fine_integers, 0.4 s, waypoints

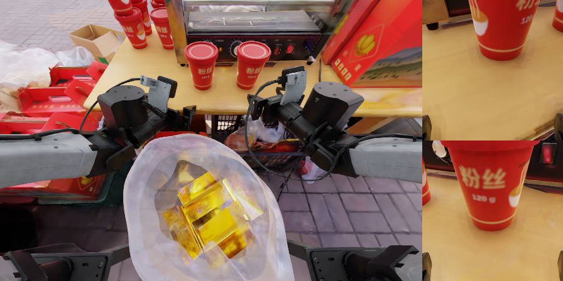R 437 -172 45, 92 32 -23, 32 -95 0, 98. L 425 91 20, 85 -42 -33, -44 -90 1, 98. Camera 109 -1 344, 49 -1 -87, -2 -100 1
43731,-17159,4458,-22789,-3748,-18082,9820,42485,9115,2007,23023,-5252,16335,9820

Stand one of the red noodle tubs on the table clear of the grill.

44574,-16959,6521,-22120,-3523,-19016,9820,45060,7475,5807,21446,-4895,18024,9820
